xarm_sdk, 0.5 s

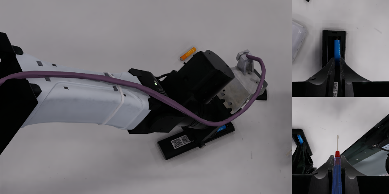R 166 -272 125, -7 11 -99, -89 -45 1, 13. L 221 -125 32, 30 -61 -73, -90 -44 0, 9. Camera -124 7 696, 53 -1 -85, -2 -100 0
right.set_servo_cartesian([166.1, -271.7, 124.7, 179.5, 7.4, -63.1])
right.set_gripper_position(121)
left.set_servo_cartesian([220.7, -124.6, 31.5, 179.8, -42.9, -63.6])
left.set_gripper_position(86)

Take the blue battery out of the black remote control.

right.set_servo_cartesian([165.9, -271.7, 124.6, 179.5, 7.4, -63.1])
right.set_gripper_position(0)
left.set_servo_cartesian([221.7, -126.9, 64.5, 179.9, -46.7, -63.9])
left.set_gripper_position(22)
